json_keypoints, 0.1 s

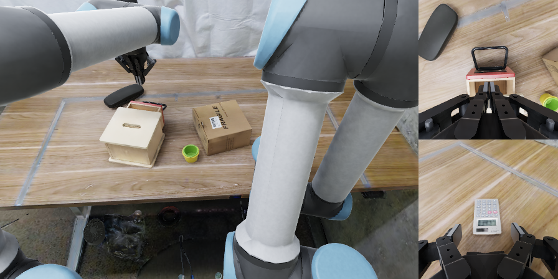R 415 -320 63, 52 -52 -67, -71 -71 0, 70. L 623 156 197, 1 0 -100, -33 -94 0, 1. Camera -109 -6 736, 65 -5 -76, -7 -100 1
{"right": {"points": [351.7, -257.1, 143.0, 446.6, -288.3, 62.7, 382.7, -351.8, 62.4]}, "left": {"points": [621.5, 156.6, 316.8, 619.0, 146.0, 196.9, 626.1, 166.2, 196.8]}}

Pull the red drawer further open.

{"right": {"points": [350.0, -257.1, 142.4, 444.4, -288.2, 61.5, 380.6, -351.7, 61.5]}, "left": {"points": [646.8, 149.4, 260.7, 644.1, 140.1, 140.7, 649.4, 159.8, 140.8]}}
